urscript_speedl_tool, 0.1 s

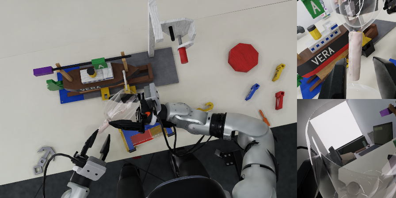R -86 666 103, -97 -26 3, -10 47 88, 68. L -120 714 43, 37 18 91, 84 35 -41, 27. Camera 844, 0 98 19, 100 0 0

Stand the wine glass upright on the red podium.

speedl(in_tool([0.017, 0.002, -0.031, -0.04, 0.33, -0.66]), a=5) # right
rq_move(104) # right
speedl(in_tool([-0.003, -0.002, -0.001, -0.05, 0.01, -0.01]), a=5) # left
rq_move(157) # left
